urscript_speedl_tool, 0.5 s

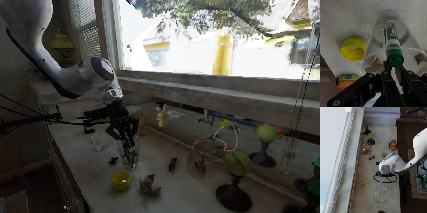R -116 293 507, 38 82 -43, 75 0 66, 15. Camera 396, -1 28 96, 100 2 0

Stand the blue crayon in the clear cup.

speedl(in_tool([-0.020, -0.002, -0.060, -0.01, 0.02, 0.00]), a=5)
rq_move(212)
